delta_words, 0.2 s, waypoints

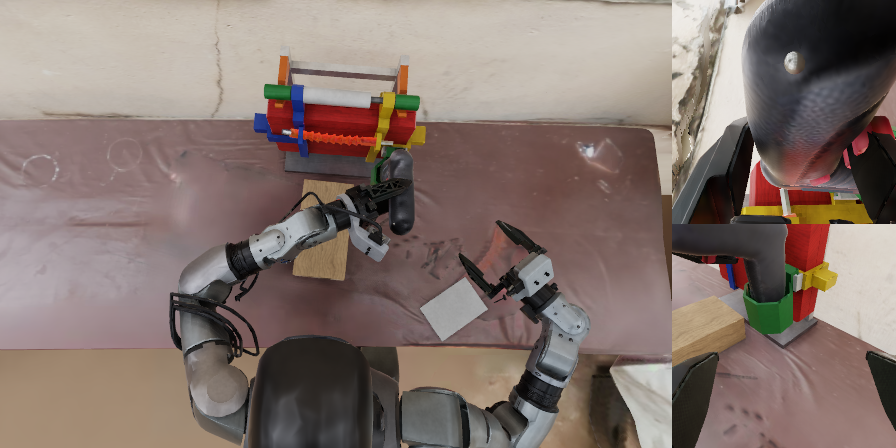R 264 652 85, -61 22 76, 77 -4 63, 81. L 122 629 166, 90 18 39, -10 97 -22, 49. Camera 860, 2 98 17, 100 -2 0

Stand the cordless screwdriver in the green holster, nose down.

R tipaway 0 open 1 L right 3 down 3 near 1 cw 1 tipright 1 close 43
